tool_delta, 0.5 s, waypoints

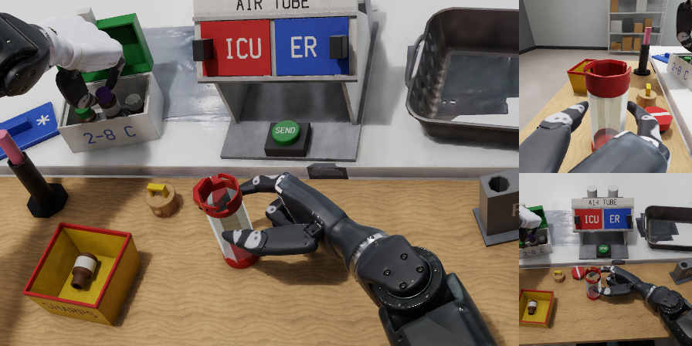R -178 639 473, -100 10 1, 1 1 100, 41, tips 8 88 167, 8 148 177, -5 102 119, -25 104 120, -43 106 119. L -346 625 685, -29 94 18, 56 2 83, 17, tips -17 90 164, -18 136 175, -2 100 118, 18 103 120, 36 106 119. Camera 693, -17 76 63, 98 22 0

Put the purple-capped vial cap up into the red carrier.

R500500500500500500459t500500500i500500500 L417464379471505561483i500500500m500500500
